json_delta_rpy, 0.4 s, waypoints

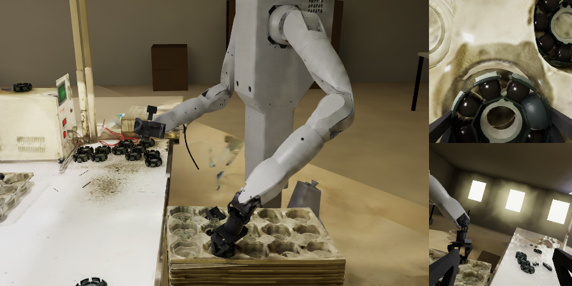R 540 -56 281, 6 91 41, 95 -18 27, 89. L 468 521 14, 18 -35 -92, -89 -46 0, 81. Base. Head 0 63. Camera 1012 1686 858, -38 -86 -34, -92 40 0

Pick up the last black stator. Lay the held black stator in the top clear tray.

{"right": {"rotation": {"roll": 0.0, "pitch": 0.0, "yaw": 0.1}, "grip": 1.00}, "left": {"position": {"x": 0.3, "y": 0.8, "z": -10.1}, "rotation": {"roll": 0.1, "pitch": 0.0, "yaw": 0.1}, "grip": 0.73}}
